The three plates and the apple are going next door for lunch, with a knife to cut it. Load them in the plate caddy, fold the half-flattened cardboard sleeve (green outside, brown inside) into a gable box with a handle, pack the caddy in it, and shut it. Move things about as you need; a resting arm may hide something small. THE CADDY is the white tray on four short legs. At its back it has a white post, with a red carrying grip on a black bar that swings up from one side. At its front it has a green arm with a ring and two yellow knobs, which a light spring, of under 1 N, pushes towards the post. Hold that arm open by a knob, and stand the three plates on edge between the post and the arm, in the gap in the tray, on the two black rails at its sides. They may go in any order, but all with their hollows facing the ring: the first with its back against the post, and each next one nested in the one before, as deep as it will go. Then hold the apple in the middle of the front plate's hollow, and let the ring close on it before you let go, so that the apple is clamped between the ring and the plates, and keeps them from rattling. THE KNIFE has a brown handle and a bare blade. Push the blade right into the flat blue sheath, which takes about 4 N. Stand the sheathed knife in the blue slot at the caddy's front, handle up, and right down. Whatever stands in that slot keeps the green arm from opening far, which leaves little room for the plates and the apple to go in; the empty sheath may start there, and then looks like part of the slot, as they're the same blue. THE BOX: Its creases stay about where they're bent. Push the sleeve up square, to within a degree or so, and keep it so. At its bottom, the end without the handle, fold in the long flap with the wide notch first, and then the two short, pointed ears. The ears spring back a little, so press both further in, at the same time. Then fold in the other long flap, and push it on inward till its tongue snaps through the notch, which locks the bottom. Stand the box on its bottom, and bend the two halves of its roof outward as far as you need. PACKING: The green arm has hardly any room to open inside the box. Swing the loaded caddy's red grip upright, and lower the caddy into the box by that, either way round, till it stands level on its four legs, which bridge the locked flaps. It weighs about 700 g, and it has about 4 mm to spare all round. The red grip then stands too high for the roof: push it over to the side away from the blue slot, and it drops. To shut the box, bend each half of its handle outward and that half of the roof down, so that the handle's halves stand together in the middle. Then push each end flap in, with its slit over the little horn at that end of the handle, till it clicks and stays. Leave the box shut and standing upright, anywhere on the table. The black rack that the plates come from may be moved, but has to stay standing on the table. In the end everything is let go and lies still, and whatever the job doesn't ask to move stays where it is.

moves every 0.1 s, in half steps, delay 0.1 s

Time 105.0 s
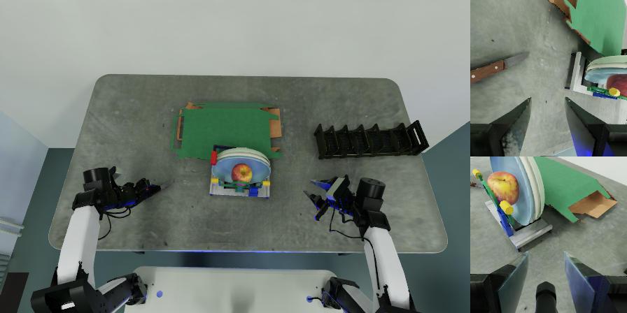C564 R562704327438552558567497574039 L439713323559571539569431521039

R489496492497494504500 L481512499469464489500
R489498492497494504500 L481512499469464489500
R490496494500494504500 L481512499469464489500
R490496494500494504500 L481512499469462489500
R489496492500494504500 L481512499470462491500
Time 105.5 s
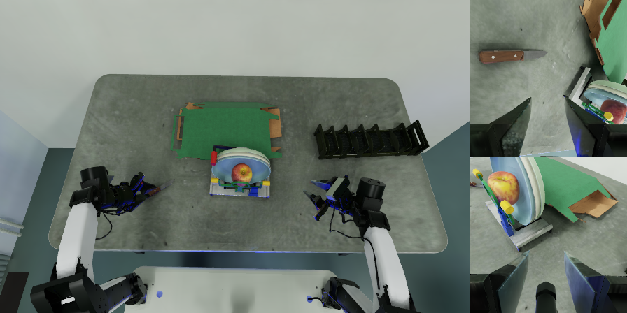C564 R562704327438552558567498574039 L435715322554574539553434553039

R489498492500494504500 L481512499470462491500
R489498492500494504500 L480512497472462490500
R489496492500494504500 L480514497472462490500
R489496492497494504500 L480514497470462491500
R489498492497494504500 L480514497470460491500
